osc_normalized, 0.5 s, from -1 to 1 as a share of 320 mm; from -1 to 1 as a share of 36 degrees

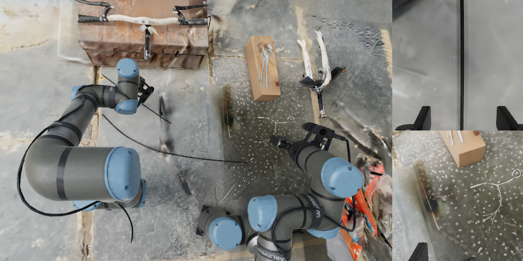R 372 -336 417, 46 -3 -89, -2 -100 2, 88. L 467 272 49, 0 0 -100, -95 31 1, 64. Camera 131 43 1131, 24 -9 -97, 28 -95 16

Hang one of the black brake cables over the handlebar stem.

[0.000, 0.000, 0.000, 0.000, 0.000, 0.000, -1.00, -0.002, -0.005, -0.040, 0.000, 0.000, 0.000, 0.36]
